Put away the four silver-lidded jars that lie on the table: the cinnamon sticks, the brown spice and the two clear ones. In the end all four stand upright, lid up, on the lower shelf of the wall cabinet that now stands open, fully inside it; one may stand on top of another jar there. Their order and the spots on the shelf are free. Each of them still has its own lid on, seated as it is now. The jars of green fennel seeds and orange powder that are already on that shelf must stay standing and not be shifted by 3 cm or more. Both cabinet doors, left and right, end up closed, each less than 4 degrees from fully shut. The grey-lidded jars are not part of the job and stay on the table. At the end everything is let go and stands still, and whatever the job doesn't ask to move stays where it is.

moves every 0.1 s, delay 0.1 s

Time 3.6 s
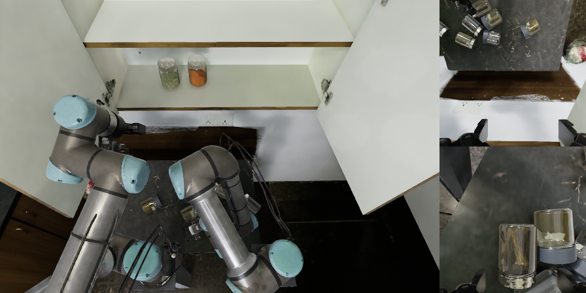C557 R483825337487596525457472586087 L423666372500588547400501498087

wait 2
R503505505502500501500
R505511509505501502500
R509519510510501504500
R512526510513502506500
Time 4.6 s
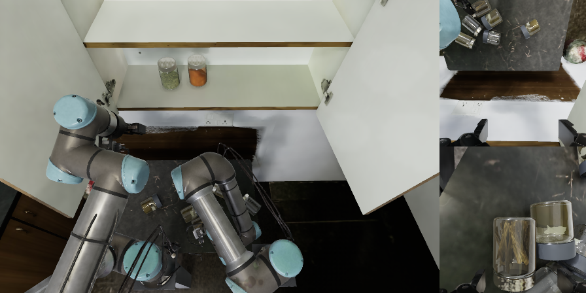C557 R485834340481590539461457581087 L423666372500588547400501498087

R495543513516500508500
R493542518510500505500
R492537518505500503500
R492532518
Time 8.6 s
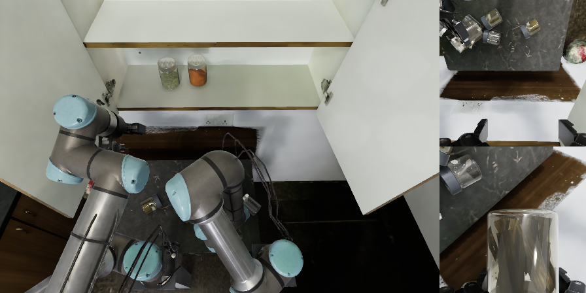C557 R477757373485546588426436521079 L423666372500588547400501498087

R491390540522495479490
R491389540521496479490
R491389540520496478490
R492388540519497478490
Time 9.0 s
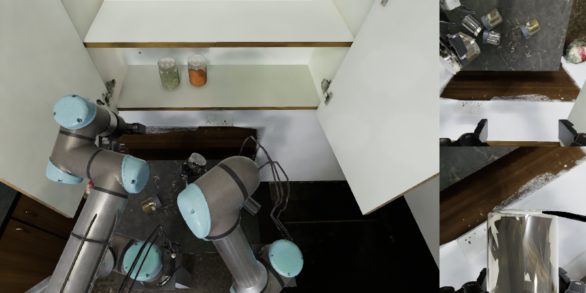C557 R474731383488531594415448506079 L423666372500588547400501498087

R492388539518498478490
R493388538517498477490
R493388537517498477490
R493388537516498477490
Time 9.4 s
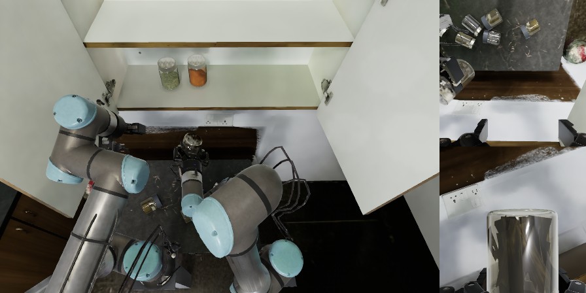C557 R472705393490518598407465497079 L423666372500588547400501498087

R494388536515499477490
R494393534514499478490
R494399532513499479490
R496415527511499482490
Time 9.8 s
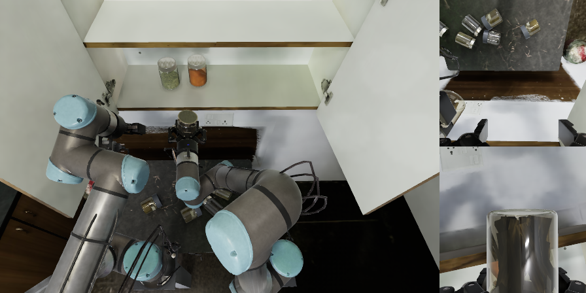C557 R470679402491508599402484493079 L423666372500588547400501498087

R497429522509499485490
R498451514506500490490
R499469509504500493490
R500482504502500496490
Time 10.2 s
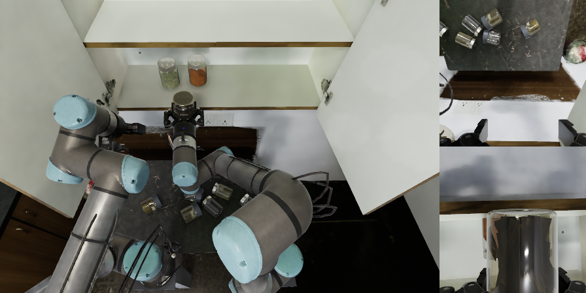C557 R469661407491501600400497491079 L423666372500588547400501498087

R500490502
R501495501
R501497500
R501498500
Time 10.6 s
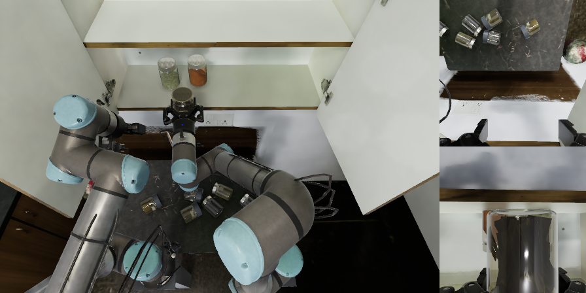C557 R469658408491500600400500491079 L423666372500588547400501498087

hold
hold
hold
hold
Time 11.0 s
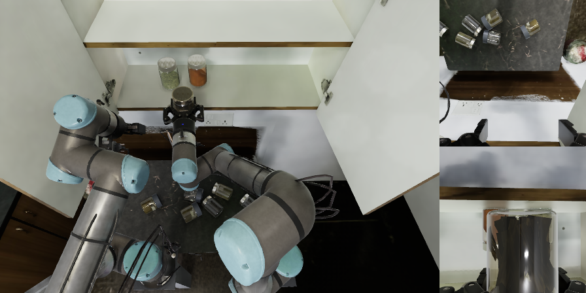C557 R469658408491500600400500491079 L423666372500588547400501498087

hold
R498501511
R497500523
R496501543
R495502560
R494504570
R493506574
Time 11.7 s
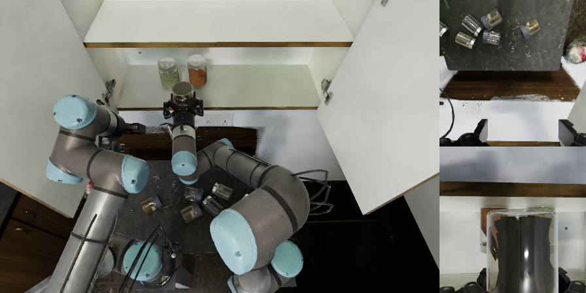C557 R468658417491500600400500491079 L423666372500588547400501498087

R494508567
R495509559
R496511547
R497512537
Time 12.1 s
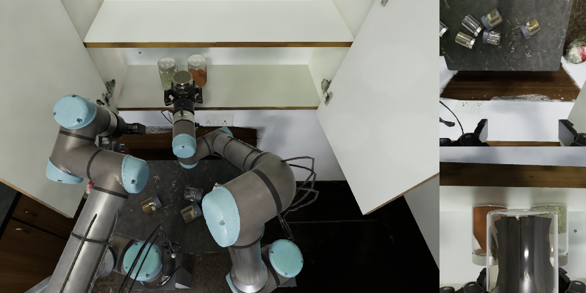C557 R467659433491500600400500491079 L423666372500588547400501498087

R498513526
R498514517
R499511510
R499508505
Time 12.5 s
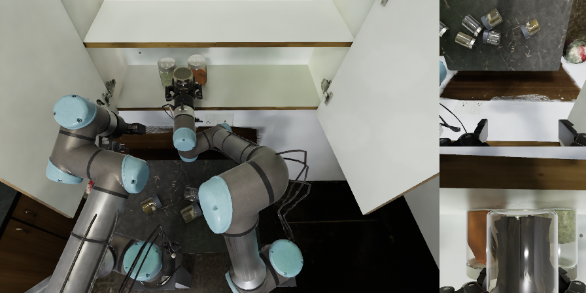C557 R467662440491500600400500491079 L423666372500588547400501498087

R499505503500500500514
R500503502500500500509
R500502501500500500509
R500501501500500500509
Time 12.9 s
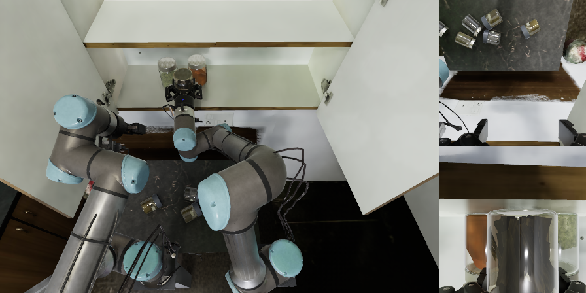C557 R466663441491500600400500491079 L423666372500588547400501498087

R500500500500500500508
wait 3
R501498488
R502498476
R504497453
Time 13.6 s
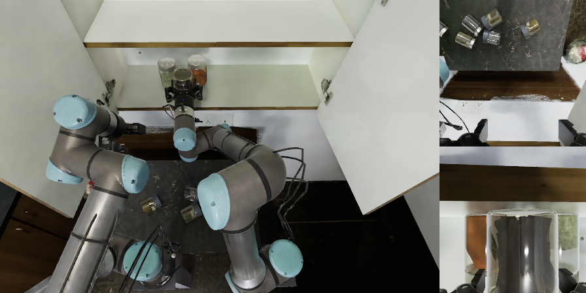C557 R467664441491500600400500491088 L423666372500588547400501498087

R505496434
R507498415
R509501402
R511521402495499497500
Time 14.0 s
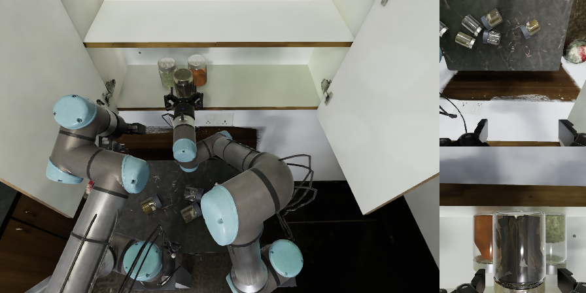C557 R468663427491500600400500491088 L423666372500588547400501498087

R513541406491498493500
R515565419485497489500
R515582430481496486500
R516596444478495484500
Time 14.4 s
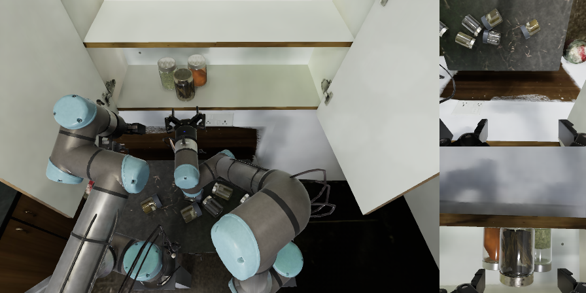C557 R470671405490507599401504490088 L423666372500588547400501498087

R516604453476494483500
R515609461474493482500
R515611466473493482500
R516613471473493482500
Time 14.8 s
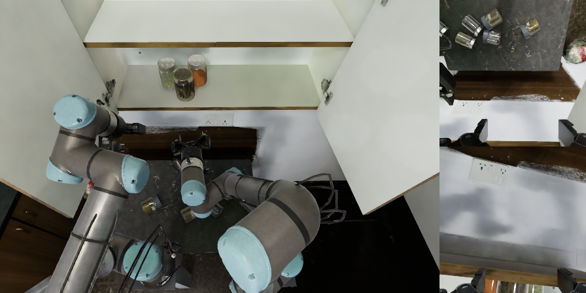C557 R474695393488528595403515483088 L423666372500588547400501498087

R516614474472493482500
R516616476471492483500
R517616477471492483500
R517616477470491484500
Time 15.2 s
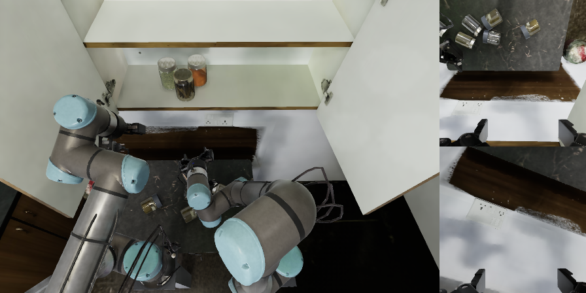C557 R477722387488550586407524473088 L423666372500588547400501498087

R517616478470491484500
R518616478469491485500
R518615478468490486500
R519615478468490487500
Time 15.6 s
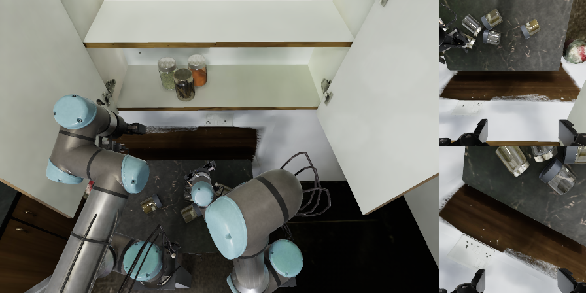C557 R481750382491571570413528459088 L423666372500588547400501498087

R519615478467489487500
R520614478467489488500
R520614478467489489500
R520613478467488491500
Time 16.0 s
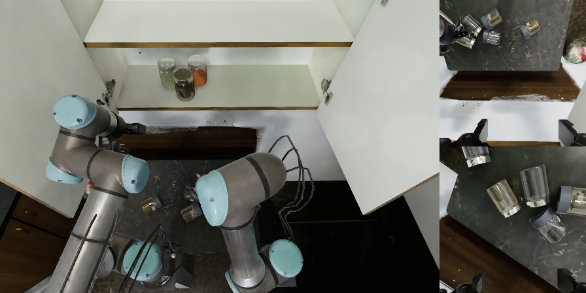C557 R485778377494588547420524445088 L423666372500588547400501498087

R521613477467488492500
R520607478469488493500
R520602479470489494500
R517585482475490496500
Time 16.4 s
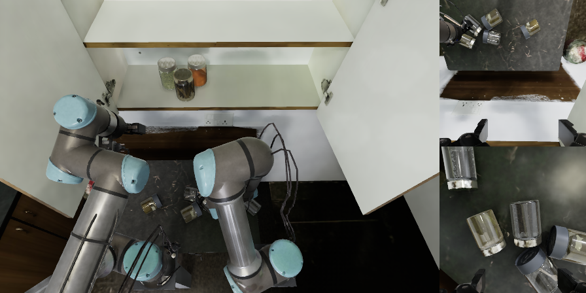C557 R490805372498598521428513432088 L423666372500588547400501498087

R514570484479492497500
R510547488486495499500
R506529492491497499500
R504516495495498500500
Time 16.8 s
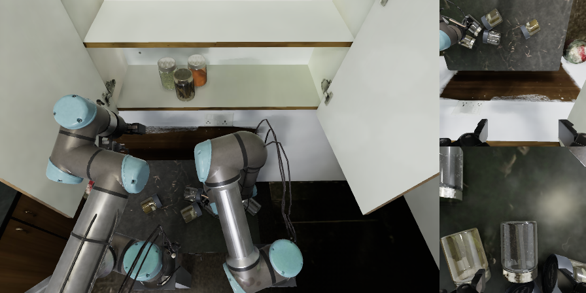C557 R494823368500600503433502426088 L423666372500588547400501498087

R502508497
R501504498
R500502499
hold
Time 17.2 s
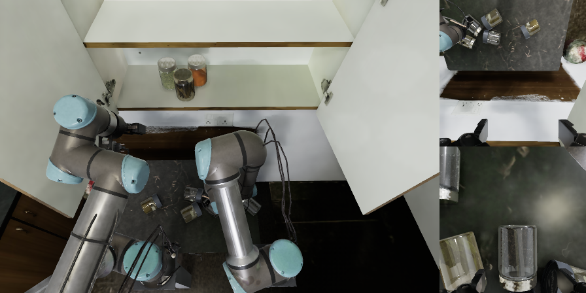C557 R494825367500600500434500425088 L423666372500588547400501498087

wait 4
R500511500
R500523500
R500542500
R500557500
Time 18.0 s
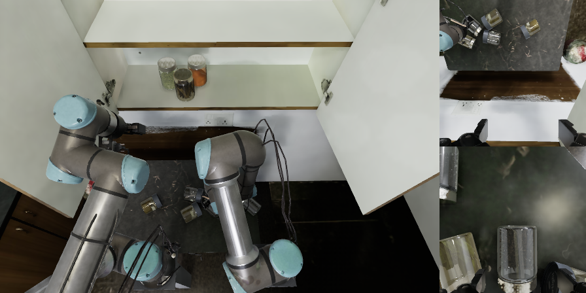C557 R494828367500600499434499425088 L423666372500588547400501498087

R500562500
R501562500
R501555500
R500548500
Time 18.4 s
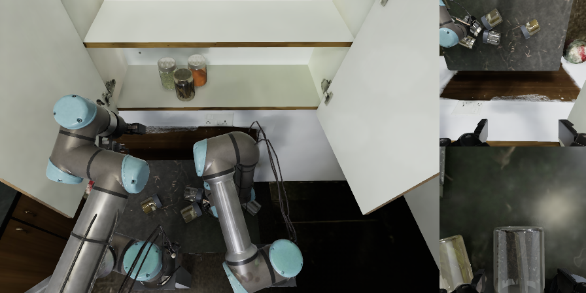C557 R494842367500600500434500425088 L423666372500588547400501498087

R500539500
R500532500
R500522500
R500514500
